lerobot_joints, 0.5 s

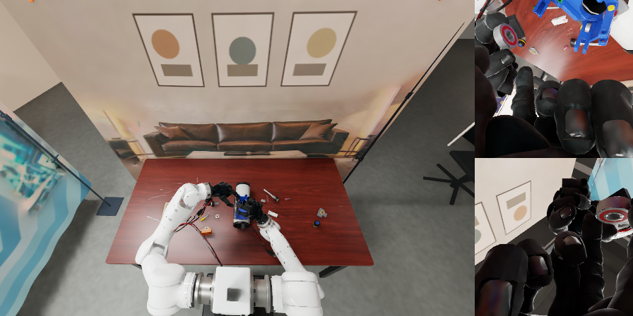R joints -86 -69 60 -89 -79 -21 -65, 390 6 298, 17 96 -23, -52 -12 -85, 22, tips -51 -137 167, -24 -165 159, -30 -151 102, -14 -149 95, -3 -130 70. L joints 58 -53 -63 -107 12 -9 -52, 406 22 322, -51 -61 -61, 83 -53 -16, 36, tips -32 134 202, -13 168 192, -1 133 118, 2 131 100, 14 126 83. Camera -71 -30 1282, 63 4 -77, 4 -100 -2
{"right_j1.pos": -86.2, "right_j2.pos": -69.4, "right_j3.pos": 60.4, "right_j4.pos": -88.9, "right_j5.pos": -79.0, "right_j6.pos": -21.4, "right_j7.pos": -65.4, "right_grip.pos": 23, "right_thumb_x.pos": -51.5, "right_thumb_y.pos": -137.2, "right_thumb_z.pos": 167.4, "right_index_x.pos": -24.0, "right_index_y.pos": -164.9, "right_index_z.pos": 159.4, "right_middle_x.pos": -30.2, "right_middle_y.pos": -150.7, "right_middle_z.pos": 101.8, "right_ring_x.pos": -13.8, "right_ring_y.pos": -149.1, "right_ring_z.pos": 95.1, "right_little_x.pos": -2.6, "right_little_y.pos": -130.1, "right_little_z.pos": 69.6, "left_j1.pos": 57.8, "left_j2.pos": -53.4, "left_j3.pos": -63.2, "left_j4.pos": -106.7, "left_j5.pos": 11.7, "left_j6.pos": -8.5, "left_j7.pos": -52.3, "left_grip.pos": 38, "left_thumb_x.pos": -31.8, "left_thumb_y.pos": 133.6, "left_thumb_z.pos": 202.1, "left_index_x.pos": -12.9, "left_index_y.pos": 168.4, "left_index_z.pos": 192.0, "left_middle_x.pos": -0.9, "left_middle_y.pos": 133.1, "left_middle_z.pos": 117.8, "left_ring_x.pos": 2.2, "left_ring_y.pos": 131.3, "left_ring_z.pos": 99.6, "left_little_x.pos": 14.3, "left_little_y.pos": 125.9, "left_little_z.pos": 83.3}

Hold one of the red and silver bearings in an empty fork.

{"right_j1.pos": -86.2, "right_j2.pos": -69.4, "right_j3.pos": 60.4, "right_j4.pos": -88.9, "right_j5.pos": -79.0, "right_j6.pos": -21.4, "right_j7.pos": -65.4, "right_grip.pos": 15, "right_thumb_x.pos": -51.5, "right_thumb_y.pos": -137.3, "right_thumb_z.pos": 167.4, "right_index_x.pos": -24.1, "right_index_y.pos": -165.2, "right_index_z.pos": 159.6, "right_middle_x.pos": -30.2, "right_middle_y.pos": -150.7, "right_middle_z.pos": 101.8, "right_ring_x.pos": -13.8, "right_ring_y.pos": -149.1, "right_ring_z.pos": 95.1, "right_little_x.pos": -2.6, "right_little_y.pos": -130.1, "right_little_z.pos": 69.5, "left_j1.pos": 60.2, "left_j2.pos": -54.0, "left_j3.pos": -62.1, "left_j4.pos": -107.5, "left_j5.pos": 13.3, "left_j6.pos": -9.3, "left_j7.pos": -50.3, "left_grip.pos": 41, "left_thumb_x.pos": -31.6, "left_thumb_y.pos": 133.7, "left_thumb_z.pos": 202.1, "left_index_x.pos": -12.9, "left_index_y.pos": 168.4, "left_index_z.pos": 192.0, "left_middle_x.pos": -0.9, "left_middle_y.pos": 133.1, "left_middle_z.pos": 117.8, "left_ring_x.pos": 2.2, "left_ring_y.pos": 131.4, "left_ring_z.pos": 99.6, "left_little_x.pos": 14.3, "left_little_y.pos": 125.8, "left_little_z.pos": 83.4}
